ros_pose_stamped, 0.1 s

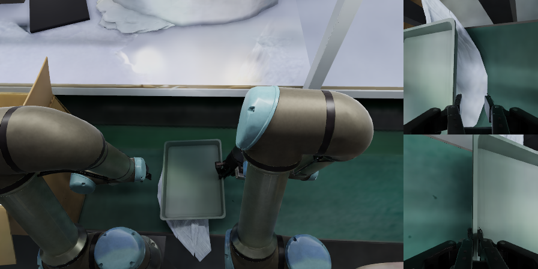R 340 -29 114, -13 41 -90, -7 90 42, 7. L 309 279 150, -3 -48 -88, -8 87 -48, 38. Camera -111 -10 1167, 52 6 -85, 5 -100 -4
right_pose: {position: {x: 0.3396, y: -0.0286, z: 0.1137}, orientation: {x: 0.047, y: -0.974, z: -0.214, w: 0.056}}
right_gripper: {position: 0.0075}
left_pose: {position: {x: 0.3095, y: 0.2787, z: 0.1495}, orientation: {x: 0.038, y: -0.968, z: 0.247, w: 0.023}}
left_gripper: {position: 0.0380}

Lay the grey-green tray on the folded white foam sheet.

right_pose: {position: {x: 0.3395, y: -0.0231, z: 0.1092}, orientation: {x: 0.048, y: -0.974, z: -0.214, w: 0.056}}
right_gripper: {position: 0.0002}
left_pose: {position: {x: 0.3141, y: 0.2853, z: 0.1705}, orientation: {x: 0.041, y: -0.974, z: 0.223, w: 0.027}}
left_gripper: {position: 0.0384}
